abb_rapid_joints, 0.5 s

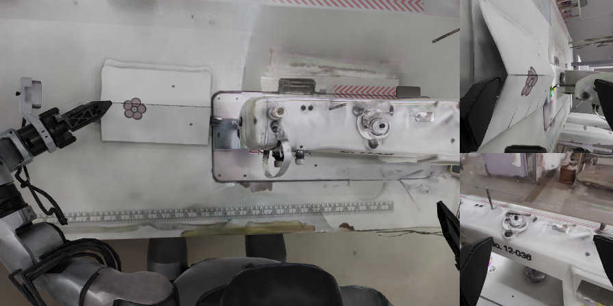R joints 26 -64 -110 -24 79 80 54, 170 -272 308, 87 40 -28, 41 -91 -3, 82. L joints -32 66 6 38 -68 79 -60, 282 240 75, 54 -79 -28, -5 -37 93, 81. Camera 207 118 752, 1 -15 -99, 5 -99 15
T_ROB_R: MoveAbsJ [25.8,-64.0,-110.3,-24.0,78.9,80.4,54.0], vmax, fine, tool0;
T_ROB_R: g_MoveTo 81.8;
T_ROB_L: MoveAbsJ [-32.3,65.9,6.1,37.8,-67.7,78.8,-60.5], vmax, fine, tool0;
T_ROB_L: g_MoveTo 80.6;

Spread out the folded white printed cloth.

T_ROB_L: MoveAbsJ [-24.7,71.4,6.2,33.4,-76.7,76.9,-63.9], vmax, fine, tool0;
T_ROB_L: g_MoveTo 81.4;
